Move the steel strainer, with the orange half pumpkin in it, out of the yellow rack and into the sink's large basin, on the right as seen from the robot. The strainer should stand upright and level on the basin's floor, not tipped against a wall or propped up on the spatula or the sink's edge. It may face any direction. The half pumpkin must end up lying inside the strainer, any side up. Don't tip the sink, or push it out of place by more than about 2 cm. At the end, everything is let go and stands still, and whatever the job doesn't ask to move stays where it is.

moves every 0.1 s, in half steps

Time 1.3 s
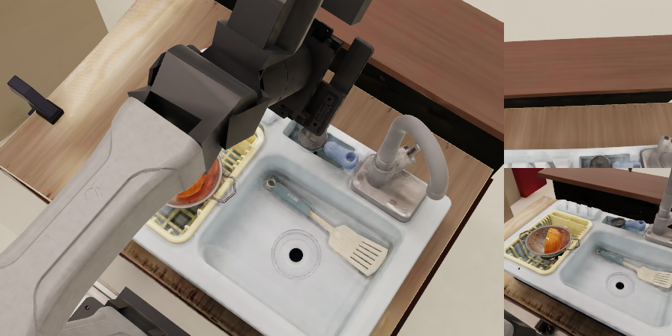C567 R519659340545565561580502440073

R481510492492490497494
R460520486483480494494
R428538470466462488487
R398560455452450485492
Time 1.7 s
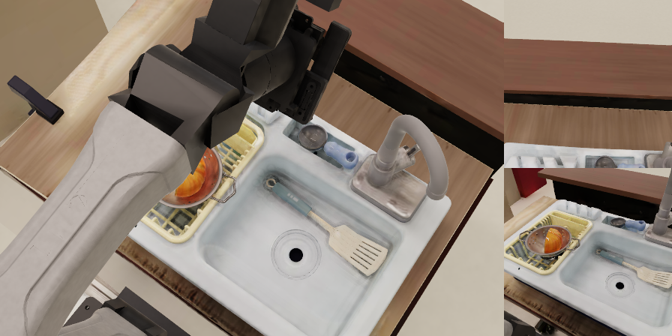C567 R513657341542563565586496449057

R386586436438444485483
R386602422428442482495
R392604418425444480483
R396600413425444476495
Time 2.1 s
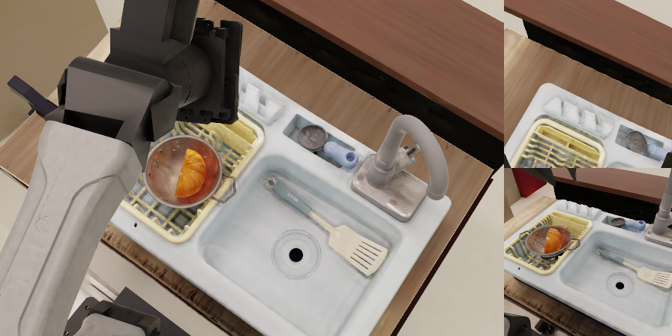C567 R492666336527575560596479483035

R401594411427444474488
R407590410426446472500
R432576415437456475500
R453568425443466476500
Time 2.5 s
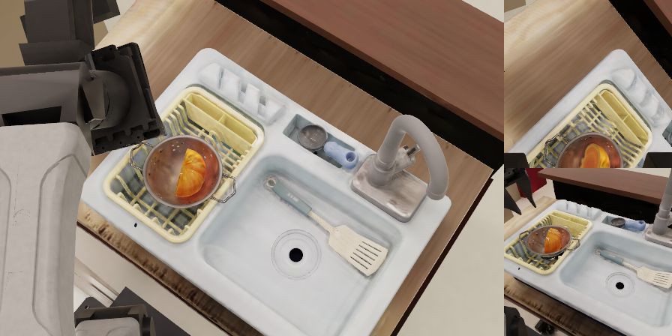C567 R474674330518586548593469520029

R487554439456482481500
R506542451466494484500
R514534460474500487500
R514530464477500489500
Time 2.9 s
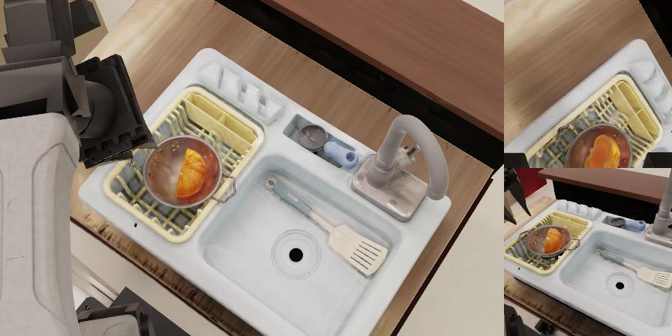C567 R473676327520589542591467526029

R512530466479500490500
R510530467479500490500
R509526471481498492500
R504516481487498495500
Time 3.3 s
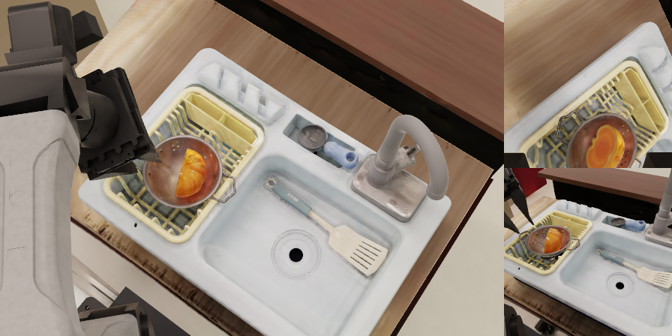C567 R474680323523591534590467529029

R503506492
hold
hold
hold
R496512500
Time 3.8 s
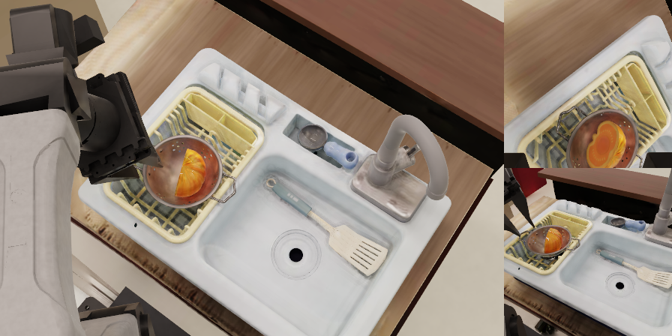C567 R474680322523592533589467530029

R494526497
R494538499
R493536509508502503500
R494530521513502505500
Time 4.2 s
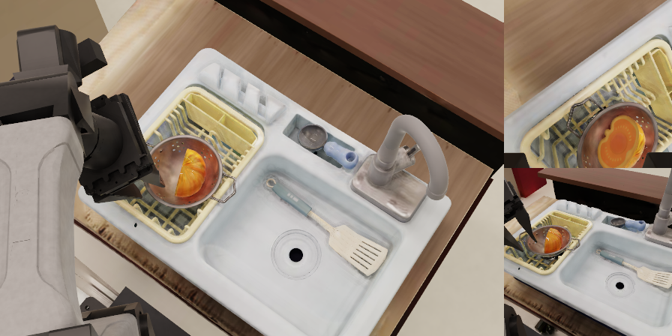C567 R474687319524593527588467534029

R493522527517502506500
R493518529517504506500
R493512529517504506500
R493510529517502506500
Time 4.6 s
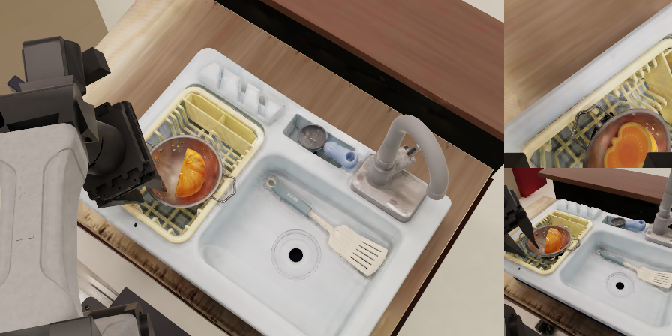C567 R474691319524593528588467533029

R495510527515502504500
R495512525515502504500
R495508523515502504500
R497504523513502505493
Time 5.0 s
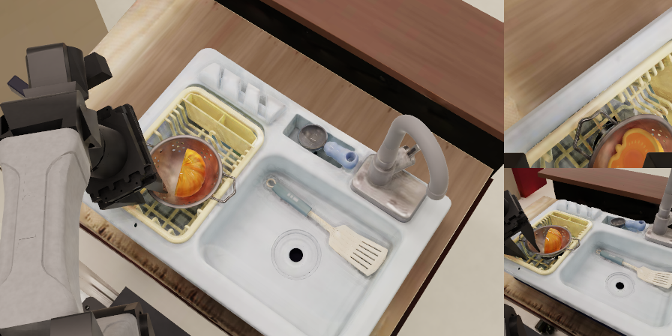C567 R474694319524593528588467533027

R497500523513504505493
R497498523513502505491
R494498521513502505500
R496498519511502505500
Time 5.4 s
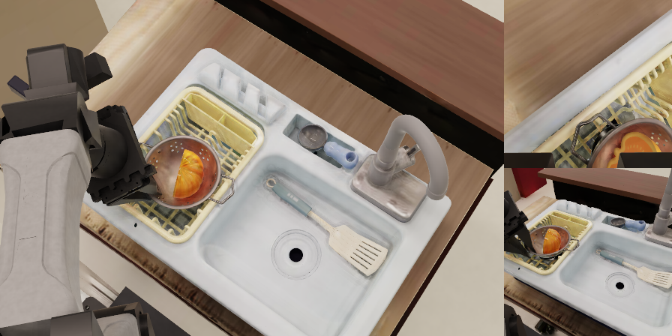C567 R474694320524593529588467533014

R496496519511502505500
R496496519511502505500
R494496517509502505500
R495496513506502503500
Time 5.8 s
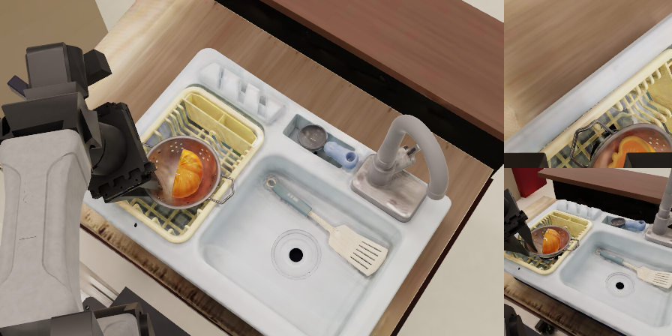C567 R474694322523592532589466532016

R497496506504502504483
R496498502502502504483
R498498500502502502495
R498498500502500502495
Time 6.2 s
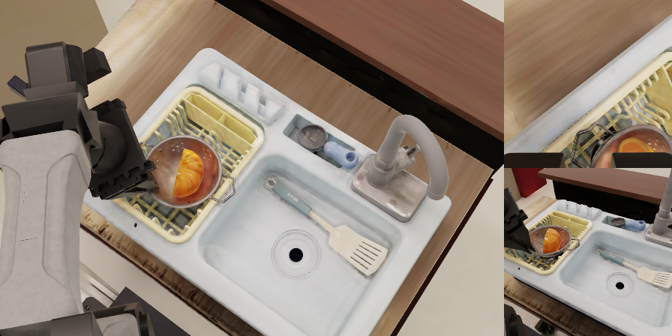C567 R473694322523592533589466531005

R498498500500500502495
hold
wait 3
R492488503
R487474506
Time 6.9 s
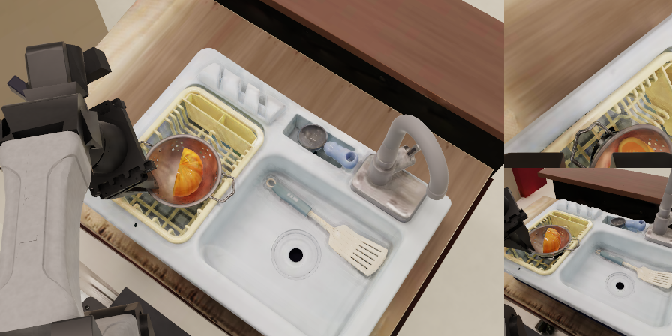C567 R473694322523591533589467531005

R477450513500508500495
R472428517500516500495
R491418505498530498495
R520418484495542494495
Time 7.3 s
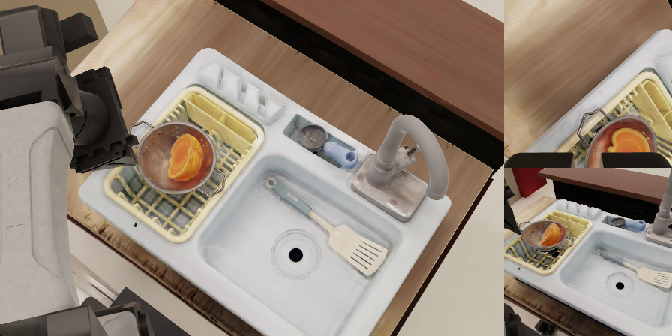C567 R469683327521591537593470522000

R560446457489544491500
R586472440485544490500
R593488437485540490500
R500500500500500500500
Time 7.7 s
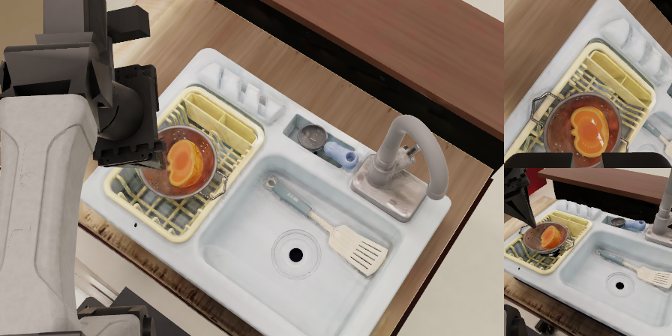C567 R479678323528591529596470500000

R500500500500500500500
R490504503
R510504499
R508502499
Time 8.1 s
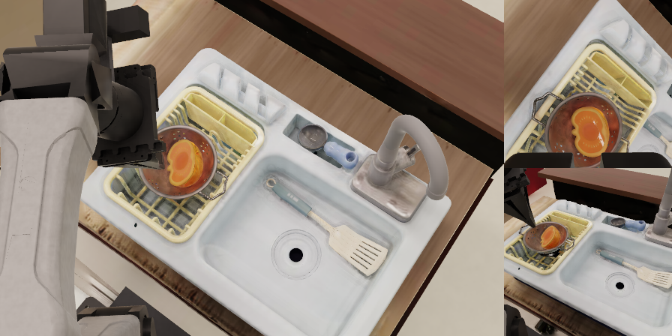C567 R478678323527591530596471502000

hold
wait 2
R498504500500490496514
R492506503502482496508
R484508504503468494518
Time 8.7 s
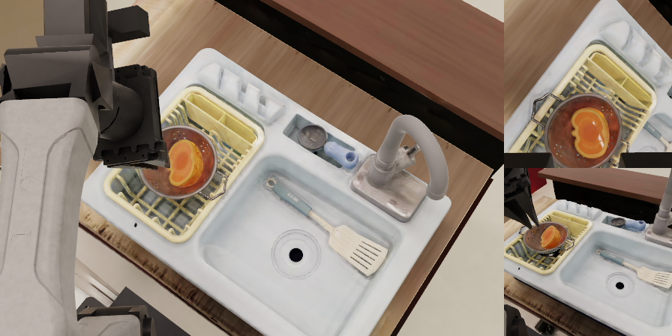C567 R478679323527591531596471504011

R480508504507458491506
R482502504507462493510
R485500508509462493509
R485502510507462493511
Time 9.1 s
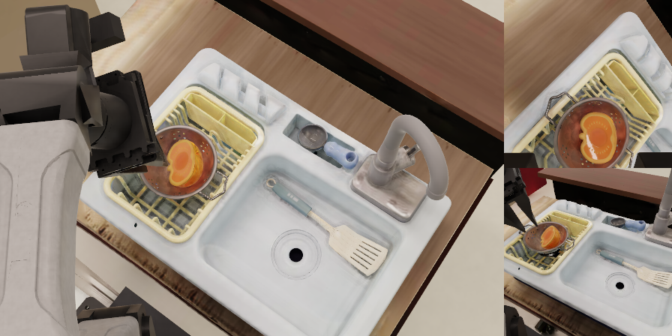C567 R476679324524589538593468518028

R481506508507460493506
R481506508507460495500
R481504508507464495500
R487502508506472495500
